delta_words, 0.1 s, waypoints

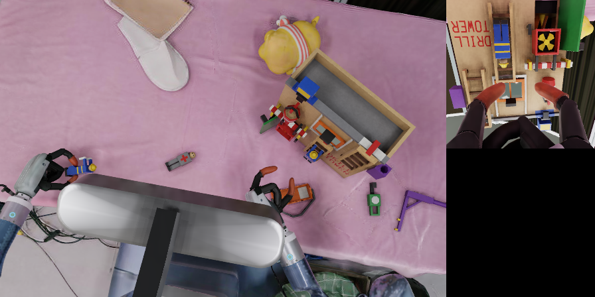R 141 970 118, 59 9 80, -81 -3 59, 38, tips 28 100 120, 23 130 140, 4 69 73, -14 77 67, -32 79 67. L -377 1041 137, 82 57 9, -11 0 99, 22, tips -18 96 114, -2 117 148, 7 71 81, 25 77 72, 45 80 77. Camera 1111, 0 98 18, 100 0 0

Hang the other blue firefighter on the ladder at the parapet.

R left 31 up 20 near 7 ccw 2 tipleft 1 open 8t500500500i500499500l500500500 L right 36 up 8 away 6 tipright 3 close 22t500500500i500500500r500500500
